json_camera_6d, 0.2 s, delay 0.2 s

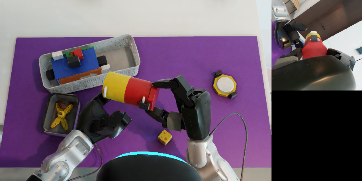R 36 9 699, -94 -31 15, 15 -77 -62, 56, tips -32 47 137, -32 111 128, -56 41 57. L -32 14 729, 68 -50 -53, 13 -63 77, 79, tips 11 38 133, 9 129 136, 44 42 57. Camera 855, -1 -37 -93
{"right": {"position": [0.036, 0.009, 0.699], "rotation": [-0.304, 0.561, -0.770, 0.152, -0.769, -0.620], "gripper": 0.056, "thumb": [-0.032, 0.047, 0.137], "index": [-0.032, 0.111, 0.128], "middle": [-0.056, 0.041, 0.057]}, "left": {"position": [-0.032, 0.014, 0.729], "rotation": [0.722, 0.591, 0.359, 0.134, -0.629, 0.766], "gripper": 0.079, "thumb": [0.011, 0.038, 0.133], "index": [0.009, 0.129, 0.136], "middle": [0.044, 0.042, 0.057]}}

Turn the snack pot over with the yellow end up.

{"right": {"position": [0.035, 0.008, 0.694], "rotation": [-0.296, 0.579, -0.760, 0.167, -0.752, -0.638], "gripper": 0.011, "thumb": [-0.032, 0.047, 0.137], "index": [-0.033, 0.111, 0.128], "middle": [-0.056, 0.041, 0.057]}, "left": {"position": [-0.046, 0.013, 0.730], "rotation": [0.837, 0.546, 0.030, 0.334, -0.554, 0.763], "gripper": 0.084, "thumb": [0.011, 0.038, 0.133], "index": [0.009, 0.129, 0.136], "middle": [0.044, 0.042, 0.057]}}
